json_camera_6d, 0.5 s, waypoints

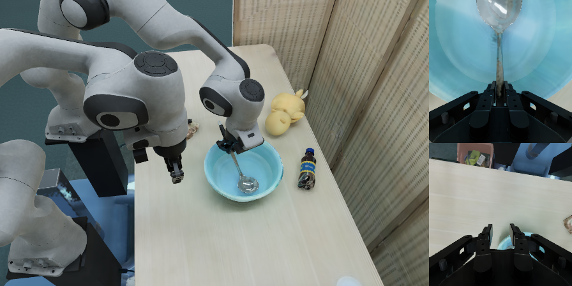R -99 71 781, 0 62 78, -31 -74 59, 30. L 58 19 1102, -12 48 87, -88 35 -31, 12. Camera 962, 0 -62 -78
{"right": {"position": [-0.099, 0.071, 0.781], "rotation": [-0.949, 0.244, -0.199, -0.315, -0.743, 0.591], "gripper": 0.030}, "left": {"position": [0.058, 0.019, 1.102], "rotation": [0.451, 0.808, -0.379, -0.884, 0.347, -0.312], "gripper": 0.012}}

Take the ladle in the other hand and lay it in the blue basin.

{"right": {"position": [-0.099, 0.072, 0.782], "rotation": [-0.948, 0.244, -0.202, -0.317, -0.745, 0.587], "gripper": 0.030}, "left": {"position": [0.062, 0.027, 1.105], "rotation": [0.466, 0.797, -0.386, -0.880, 0.369, -0.300], "gripper": 0.040}}
